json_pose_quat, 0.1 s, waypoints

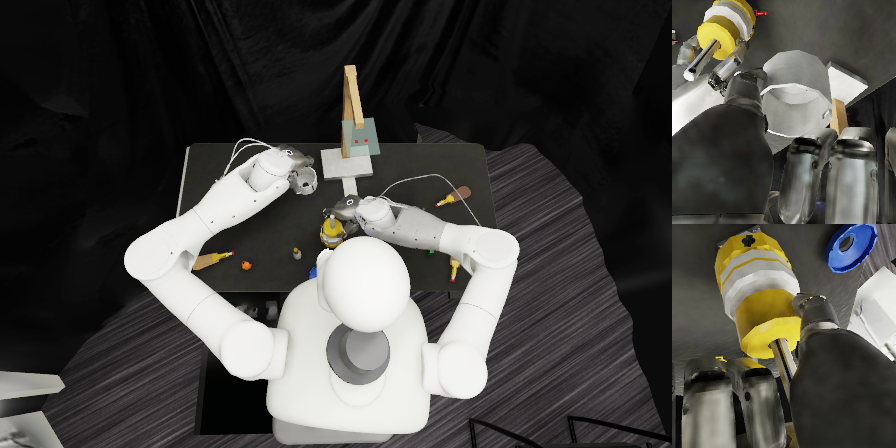R 413 72 129, -15 20 -97, -80 -60 0, 60, tips -48 -67 203, -46 -139 202, -17 -80 100, 3 -81 93, 21 -87 83. L 504 187 284, 1 -2 -100, 99 -16 1, 69, tips -44 65 201, -45 149 201, -13 80 100, 8 81 93, 26 87 83. Camera 1 43 1275, 35 2 -94, 9 -100 1
{"right": {"position": [0.413, 0.072, 0.129], "rotation": [0.057, -0.888, 0.443, 0.114], "gripper": 0.060, "thumb": [-0.048, -0.067, 0.203], "index": [-0.046, -0.139, 0.202], "middle": [-0.017, -0.080, 0.100], "ring": [0.003, -0.081, 0.093], "little": [0.021, -0.087, 0.083]}, "left": {"position": [0.504, 0.187, 0.284], "rotation": [0.009, 0.763, 0.646, -0.004], "gripper": 0.069, "thumb": [-0.044, 0.065, 0.201], "index": [-0.045, 0.149, 0.201], "middle": [-0.013, 0.080, 0.100], "ring": [0.008, 0.081, 0.093], "little": [0.026, 0.087, 0.083]}}

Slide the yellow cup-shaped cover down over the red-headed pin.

{"right": {"position": [0.413, 0.072, 0.125], "rotation": [0.057, -0.886, 0.445, 0.114], "gripper": 0.016}, "left": {"position": [0.505, 0.186, 0.284], "rotation": [0.009, 0.763, 0.646, -0.003], "gripper": 0.025}}
